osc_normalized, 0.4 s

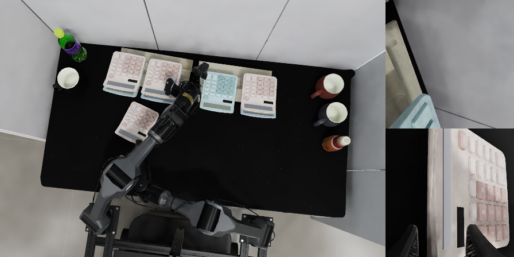R 285 183 44, 74 28 -62, 68 -27 68, 29. L 542 -39 172, 78 -35 -52, 47 -21 85, 99. Camera 192 -39 1394, 13 1 -99, 7 -100 0

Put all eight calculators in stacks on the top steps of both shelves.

[0.040, 0.018, -0.053, 0.000, 0.000, 0.000, 0.42, 0.000, 0.000, 0.001, 0.000, 0.000, -0.001, -0.99]
